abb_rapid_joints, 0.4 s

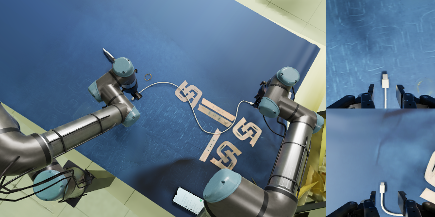R joints 90 -38 51 -104 -90 -99, 818 -215 63, 0 0 -100, -99 -17 0, 41. L joints 73 -76 115 -129 -90 -2, 522 332 65, 0 0 -100, 26 97 0, 40. Camera 277 -1 1140, 23 15 -96, 53 -85 0
T_ROB_R: MoveAbsJ [90.4,-37.6,51.3,-103.8,-90.1,-99.5], vmax, fine, tool0;
T_ROB_R: g_MoveTo 40.6;
T_ROB_L: MoveAbsJ [73.4,-76.2,115.1,-128.6,-90.0,-1.9], vmax, fine, tool0;
T_ROB_L: g_MoveTo 40.4;

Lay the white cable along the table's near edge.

T_ROB_R: MoveAbsJ [90.4,-36.6,51.7,-105.1,-90.2,-98.8], vmax, fine, tool0;
T_ROB_L: MoveAbsJ [73.5,-74.9,115.9,-130.9,-90.0,-2.5], vmax, fine, tool0;
T_ROB_L: g_MoveTo 39.8;
